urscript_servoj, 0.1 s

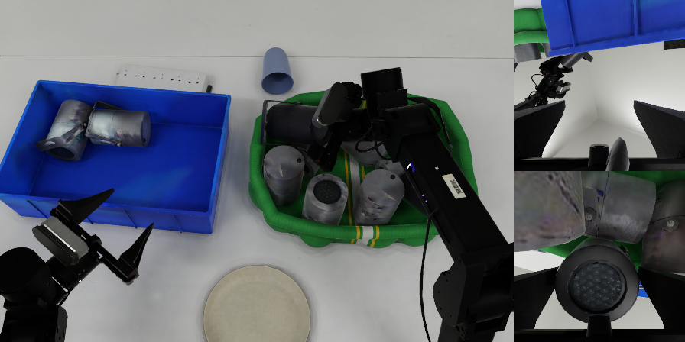R joints 12 116 107 -41 -30 -43, 490 -98 127, 42 63 -65, -89 44 -15, 88. L joints 8 48 22 21 44 12, 290 212 174, 79 -61 -5, 61 78 15, 88. Camera -33 -5 862, 50 1 -86, 1 -100 -1
servoj([0.2061, 2.0311, 1.8725, -0.7242, -0.5247, -0.7579]) # right
rq_move(0) # right
servoj([0.1326, 0.8409, 0.3870, 0.3672, 0.7620, 0.2062]) # left
rq_move(0) # left

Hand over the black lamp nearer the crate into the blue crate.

servoj([0.2073, 2.0354, 1.8825, -0.7266, -0.5052, -0.7481]) # right
rq_move(120) # right
servoj([0.1061, 0.9891, 0.5452, 0.2651, 0.9147, 0.3615]) # left
